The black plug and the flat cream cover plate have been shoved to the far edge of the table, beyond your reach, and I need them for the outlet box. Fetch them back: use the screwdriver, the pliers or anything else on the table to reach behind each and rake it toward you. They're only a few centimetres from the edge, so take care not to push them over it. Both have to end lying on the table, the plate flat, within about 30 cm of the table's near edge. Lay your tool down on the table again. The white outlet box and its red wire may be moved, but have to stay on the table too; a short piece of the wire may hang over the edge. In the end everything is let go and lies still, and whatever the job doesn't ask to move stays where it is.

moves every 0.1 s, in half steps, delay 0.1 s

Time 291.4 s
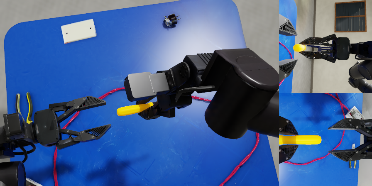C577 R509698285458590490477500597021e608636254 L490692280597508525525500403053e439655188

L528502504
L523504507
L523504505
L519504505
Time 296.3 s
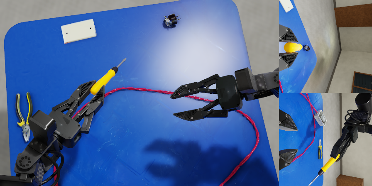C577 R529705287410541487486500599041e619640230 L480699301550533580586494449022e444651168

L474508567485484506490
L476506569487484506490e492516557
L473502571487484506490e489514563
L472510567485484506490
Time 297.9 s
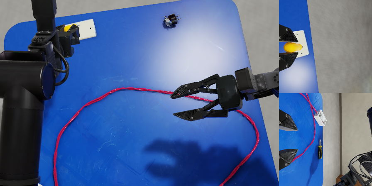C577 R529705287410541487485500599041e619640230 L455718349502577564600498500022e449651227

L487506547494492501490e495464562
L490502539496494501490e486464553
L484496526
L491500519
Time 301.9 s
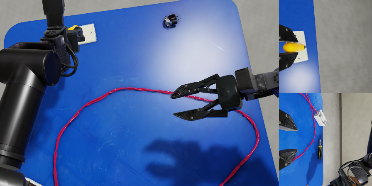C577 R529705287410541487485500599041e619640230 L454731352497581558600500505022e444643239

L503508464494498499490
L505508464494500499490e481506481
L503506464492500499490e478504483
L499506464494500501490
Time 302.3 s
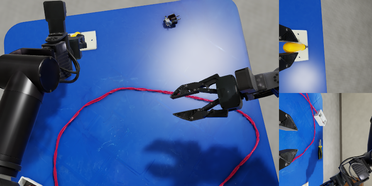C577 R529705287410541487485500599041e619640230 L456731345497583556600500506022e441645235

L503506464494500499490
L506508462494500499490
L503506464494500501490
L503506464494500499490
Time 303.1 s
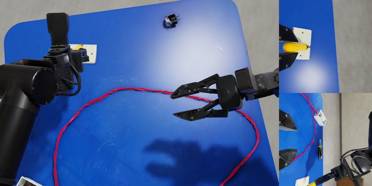C577 R529705287410541487485500599041e619640230 L458731334497586550600500505022e438648228

L502506476496498499490
L500506484e490498497
L500504486496500499490e488496498
L498504484
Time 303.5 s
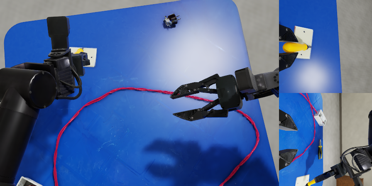C577 R529705287410541487485500599041e619640230 L459732331497587549600500506022e437648226

L499502482496500499490
L501504480
L498504488
L497504492
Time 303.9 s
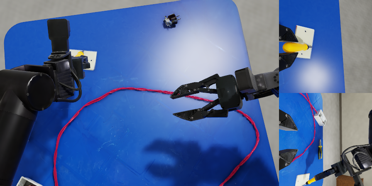C577 R529705287410541487485500599041e619640230 L459732329498588548600500505022e436649225

L497504495
L497504495
L497502495
L497502495
L496504497
L498502498
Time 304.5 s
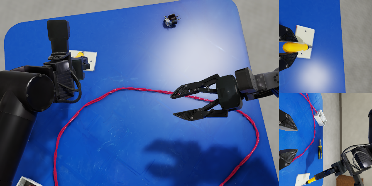C577 R529705287410541487485500599041e619640230 L459732328498588547600500506022e436649224

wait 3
L498504498
L497508495
L494510489
L492510485
L493508477496500501490
L496504471
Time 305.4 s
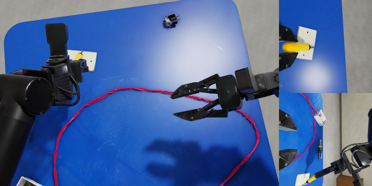C577 R529705287410541487485500599041e619640230 L458733326498588547600500506022e435649223

L494500471496500499490
L490500472494500499490
L486498474
L486498474496500499490
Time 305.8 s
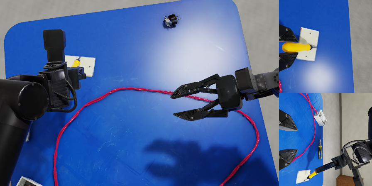C577 R529705287410541487485500599041e619640230 L456733320497590543600500506022e433649220

L488500472
L485498476496500499490
L488500474494500499490
L485498476
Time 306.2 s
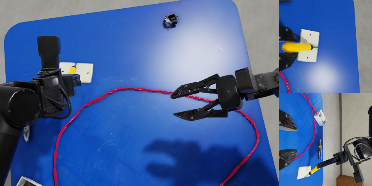C577 R529705287410541487485500599041e619640230 L453734314498592540600500506022e431649216

L486498474496500499490
L486500472494500499490
L486500474
L488500474496500499490
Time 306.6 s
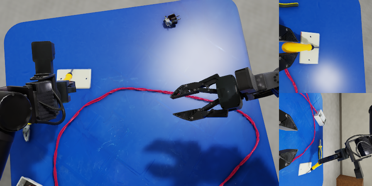C577 R529705287410541487485500599041e619640230 L450733309498593537600500506022e428649213

L492500485
L494498489
L492498485498500500490
L492498483
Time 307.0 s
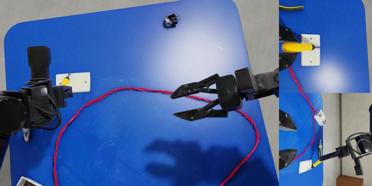C577 R529705287410541487485500599041e619640230 L448734305498594535600500506022e427649211

L495498493
L497498493498500500490
L497498492
L495498491
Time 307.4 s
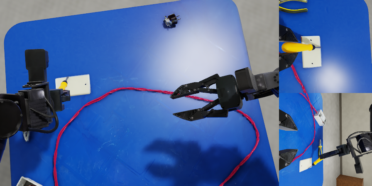C577 R529705287410541487485500599041e619640230 L447734302498594533600500506022e426649209

L496498489498500500490
L497498493
hold
hold
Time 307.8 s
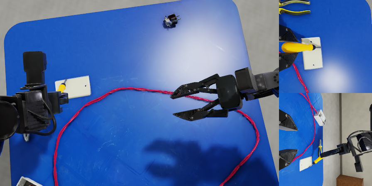C577 R529705287410541487485500599041e619640230 L446734300498595532600500506022e425648208

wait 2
L501486504
L501474506
R498502500 L507464509505506497490
L513460508509512493490
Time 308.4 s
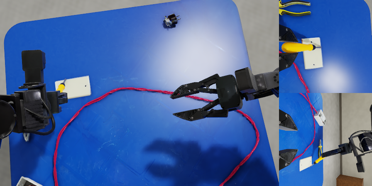C577 R529705287410541487486500599041e619640230 L446731300499595532600500505022e424648208

L518468499513520492490
R498502498 L524480489516526490490
L529488482516530488490
L529488480516530488490
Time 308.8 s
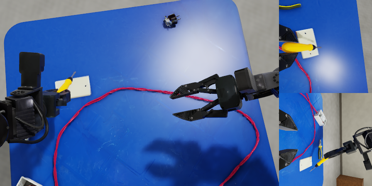C577 R528705287410541487485501599041e619640230 L452724301512590541599492489022e417644203

R498502500 L528488478516530488490
R496502499500500502500 L532490476516532488490
L530492476516532488490
L532490476514530488490
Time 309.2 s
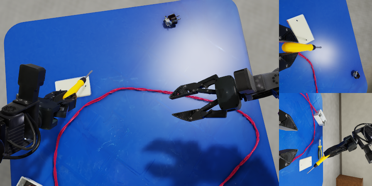C577 R528706287409540487486500599041e619641230 L459721298531582548593485465022e408637197

R498500500 L530490476514530488490
L531488478516530486490
L529492478516530488490
R498502500 L529492478516530488490
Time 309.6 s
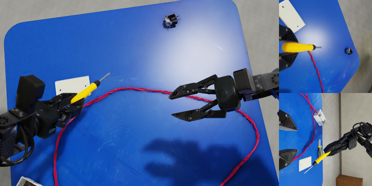C577 R528706287409540487486501599041e618641230 L466717294550572548580482443022e404632193

R498502500500500502500 L531490480516530486490
L529492480516530486490
R498502500 L531492480516528486490
L533488485516528486490
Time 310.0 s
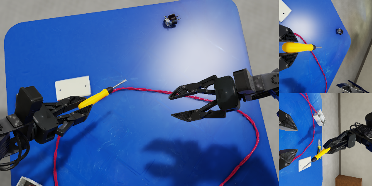C577 R527706287409539486485501599041e618641230 L472714290567560543564483425022e404632193

R498502500 L536486487516530486490
R498502500 L534484491516528486490
R498502500500502502500 L536484491518528486490
R498502500 L536484489518530486490e534534519
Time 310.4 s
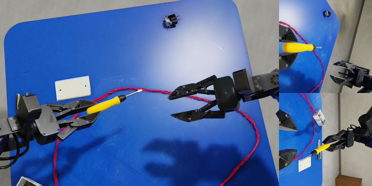C577 R527706287409539487486500599041e618641230 L479711286581548533544488411022e407635195

R498504500 L536484489516530484490
L535482495518528485490
R486502498 L531486498516524486490
R474502496 L531486496514522488490
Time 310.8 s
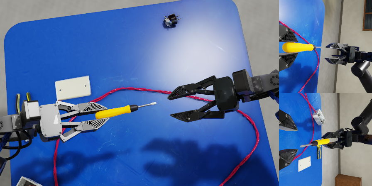C577 R526707287409539487486501599041e617642230 L485708282592535519522496403022e413641199

R461500492 L520490501509512493490
R456500494 L509494507
R466500495 L504496503
R474500498 L504496503
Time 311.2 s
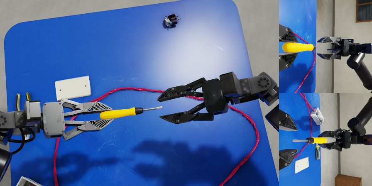C577 R520707286409539487486501599041e615643229 L488707282594531514515500401022e417644203

R476500498 L504496501
R476498498 L504498501
R480500497
R486500498
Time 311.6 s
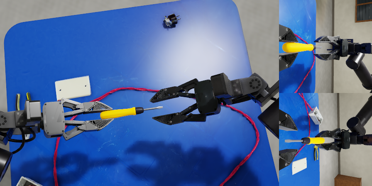C577 R515707285409539487486501599041e613644230 L488707282594531514515500401022e417644203

R486500498
R486500500
R484500500
R488500500
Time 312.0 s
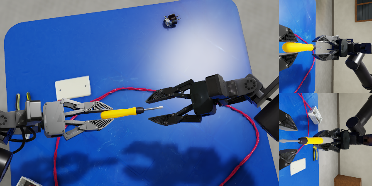C577 R512707285409539487486501599041e612645230 L488707282594531514515500401022e417644203

R494500499500500502460
R498500502500500500460
R500500500500500500472
R498498500500500500490
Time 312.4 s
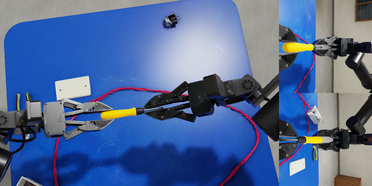C577 R511707285409538487486501599012e612645230 L488707282594531514514500401022e417644203

R498498500500500500490
R500498500500500500490
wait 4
R500500500500500502514
R500500500500500502507
R506500499
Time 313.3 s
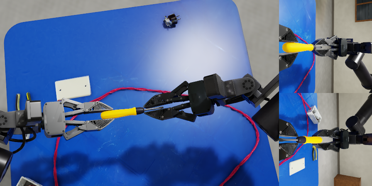C577 R511707285408538487486501599015e612645230 L489707282594531514515500401022e417644203

R514502502
R514502502
R508504501500500498482
R504504499500500498482
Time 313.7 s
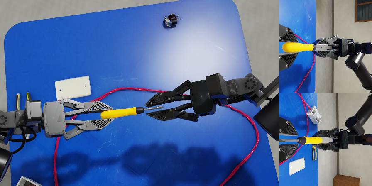C577 R513707285408538487486500599015e612645230 L488707282594531514515500401022e417644203

R504504501500500500490
R504504499
R502504498
hold
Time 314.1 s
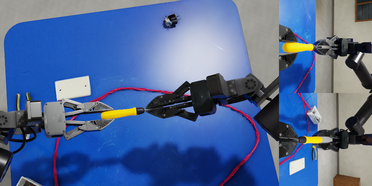C577 R513707285408538487486500599005e612645230 L489707282594531514514500401022e417644203

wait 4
L498498502500500500522
L498498502500500500522
L500500502500500500520
R498496502 L500502498500500500508
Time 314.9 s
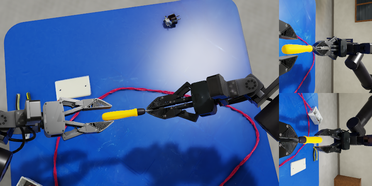C577 R513708285409538487486501599005e612645230 L488707282594530514515500401038e417644204

R498496502
R498496502
hold
hold
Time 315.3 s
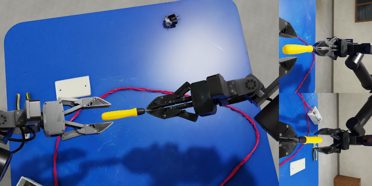C577 R513707285408538487486500599005e612645230 L488707282594530514515501401043e417644204

R510500503 L488502502
R519500505 L473502506500498502500
R527502512499506496496 L461506519497490504521
R528504516497510493496 L454512526493482503521
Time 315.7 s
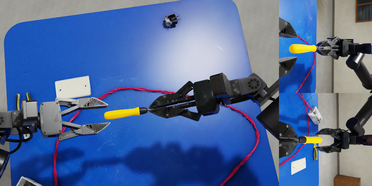C577 R515707286408538488487501599005e613645229 L485708283594531515516500401045e417644203

R527504524495516493496 L459524530489474506515
R524508532493522491496 L467530532489468508506
R521508533494524489496 L472526528489468508500
R519508535492526487496 L472530526487466508500
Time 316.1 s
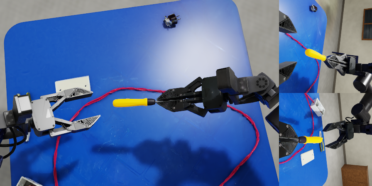C577 R521709292410544498501505600005e617642227 L478712290587537532536495407063e415642200

R517510537492528487496 L474528528487466506500
R515508539492528487496 L476528527487468506500
R517508537492528489496 L476528529489466508500
R517506539492528489496 L475526531489466508500
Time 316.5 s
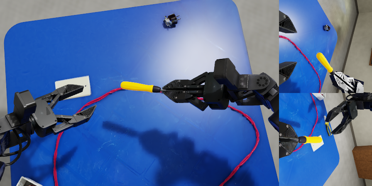C577 R524712300417553514523511597005e620641225 L472719297574546549559489420063e414642196

R517510539490528486496 L476528529487468506500
R514506541492526487496 L475526533489466506500e520514489
R512504542494526489496 L479524533489466506500e524518489
R511502546494528489496 L481526532487466504500
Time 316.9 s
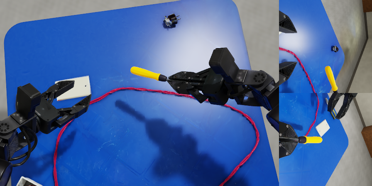C577 R529715308427563526544514589005e619641225 L465725304556555561578487439063e416643194

R512502544492528489496 L481524534489466504500
R511502546494528489496 L481524536489466506500
R511500548494530487496 L483524536489466506500
R511502546492530489496 L480520540489466506500
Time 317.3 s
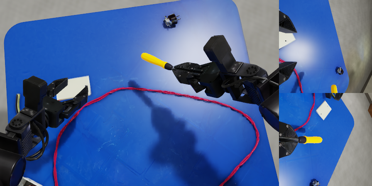C577 R533718316441572536564514576005e614645226 L460732310536564568592488463063e421647194

R509498548494528489496 L480520540489466504500
R513502548494528489496 L480520542491466505500
R509502548494528489496 L480522542491464507500
R511504548492530489496 L482522542489466506500
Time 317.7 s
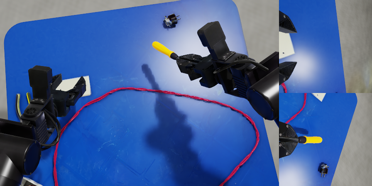C577 R537720325458580542580511559005e604649230 L454738317514572568599492489063e430652199

R509502548492530489496 L484522542489466504500
R511500550494528489496 L479520543489464504500
R511500548493528491496 L484524538491468505500
R511504548492530489496 L486526538493472503500
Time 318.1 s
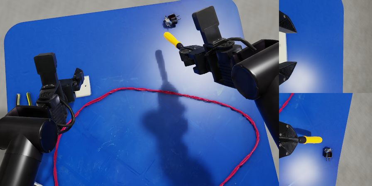C577 R541723333475586544591505540005e591652235 L449745324493578563599498515063e441655209

R508502542493524491496 L494532527494482501500
R501498533497518495496e468490536 L497530520498490502500
R506500525497514495496e485490530 L498526512500494502500
R504498517498506498496 L503524507
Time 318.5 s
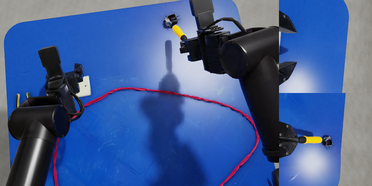C577 R543724339488590542597501525005e581652242 L446751328484579558596500527063e448655218

R497494510 L505518507e495492523
R499498504 L501514504e489492521
R499498504e521494509 L493512503
R497496504e525492512 L495510503
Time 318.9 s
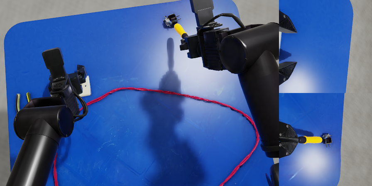C577 R543724340489590542597501523005e581651244 L447756328483580558596500527063e449653222

R509496507 L501510504
L503510505
R496498499 L501508504
L503502505
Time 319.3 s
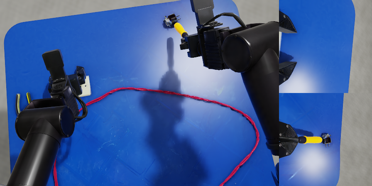C577 R543724341489590542597501524005e583650245 L446758328483580558596501527063e450653224

Re519494509 Le491496507
Re517494507 Le491496507
R506502501 L496502499
L494500499
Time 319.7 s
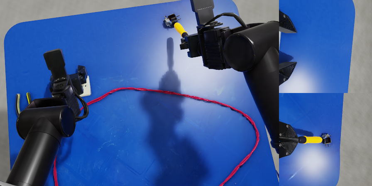C577 R543724341490590542597500523005e585650245 L447758329483579558596500527064e449652225

R496500499
hold
hold
hold
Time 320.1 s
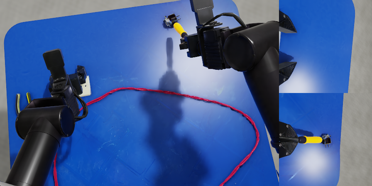C577 R543724341489590542597501523005e585650246 L447758329483579558596500527064e449652225

hold
hold
L500502500
L500504498
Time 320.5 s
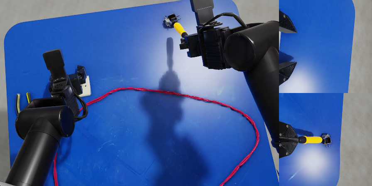C577 R543724341489590542597501523005e585650246 L447758329483579558596500527064e449652225

L502508498
L505510497
L505510491
L506510487
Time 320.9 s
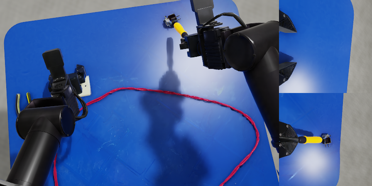C577 R543724341489590542597501523005e585650246 L446758329483579559596500527065e449652226

L506510487e492498501
L506512489e492498503
L503512490
L504506486
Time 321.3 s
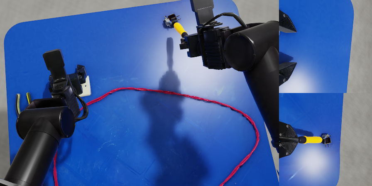C577 R543724341489590542597501523005e585650246 L446758329483579559596500527066e448652226

L500500500500500500500
L500500500
L502498498
L504498499
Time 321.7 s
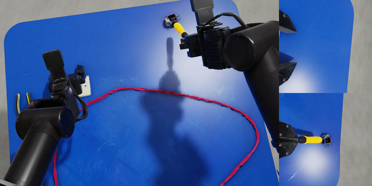C577 R543724341489590542597501523005e585650246 L446758329483579559596501527065e448652226

L502500498
hold
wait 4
R501506518500496500496 L501504496
R501510536500492500496 L503506492
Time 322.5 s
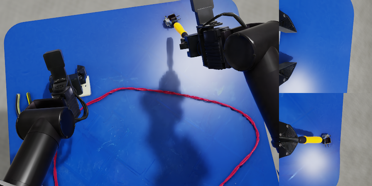C577 R543724342489590542597501524005e585649247 L447758329483579559596501527065e447652225

R501508551500492498496 L504506486
R496506556500492498496 L507506481
R490504557 L507506469
R486500555 L510506461
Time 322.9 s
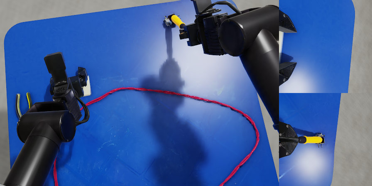C577 R543727351487590541596500529005e584644256 L448758327483578560596500527065e447653222

R479502547 L514506447
R477504543e473462545 L516506436e474508446
R483510534e476466539 L516508430e472506443
R491514531 L517510428
